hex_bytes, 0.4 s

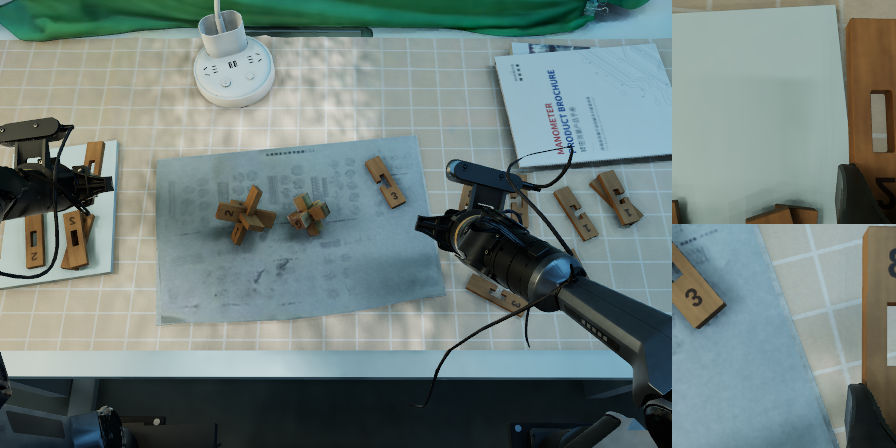R 177 778 313, 7 90 43, 97 4 -24, 25. L -365 770 383, 10 86 50, 99 -13 3, 24. Camera 855, 0 92 38, 100 0 0

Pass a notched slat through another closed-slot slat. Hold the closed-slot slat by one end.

6E472E565AF58E54AAFFF6A8CB16214A47BB707FFF
